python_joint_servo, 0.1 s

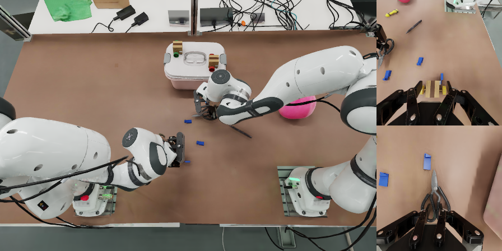R joints 30 29 19 -120 -19 148 -34, 373 -79 31, 0 0 -100, 99 12 0, 25. L joints -44 8 -39 -148 -102 180 110, 126 82 83, -2 -44 -90, -100 0 2, 66. Camera -8 36 932, 32 1 -95, -1 -100 -1
right.servo_j([0.527, 0.506, 0.330, -2.093, -0.327, 2.580, -0.594])
right.gripper.move(0.025)
left.servo_j([-0.760, 0.138, -0.673, -2.582, -1.774, 3.142, 1.921])
left.gripper.move(0.066)

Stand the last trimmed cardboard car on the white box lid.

right.gripper.move(0.000)
left.servo_j([-0.756, 0.133, -0.672, -2.602, -1.792, 3.163, 1.940])
left.gripper.move(0.067)
